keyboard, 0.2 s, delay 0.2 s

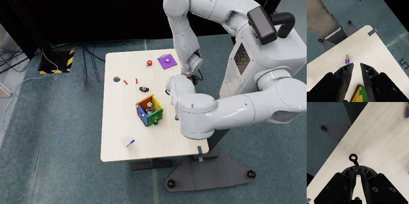R 176 1010 709, -4 100 7, -71 2 -70, 9. L 163 952 459, 22 97 -13, -50 -1 -87, 17. Camera 1071, 0 86 50, 100 0 0

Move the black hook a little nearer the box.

R> s4 k1 q8 j1 x9 L> x1
